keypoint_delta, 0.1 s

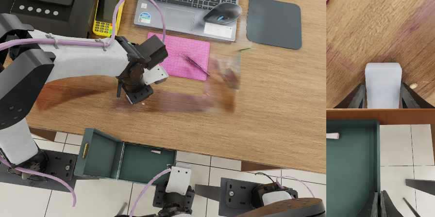R 79 718 -3, 8 82 57, 99 1 -16, 3. L -32 685 259, 8 100 4, 55 -1 -84, 36. Camera 705, 7 95 29, 100 -7 0

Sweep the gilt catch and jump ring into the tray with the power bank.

R501501501508498500499498500 L500503498499501496494501504
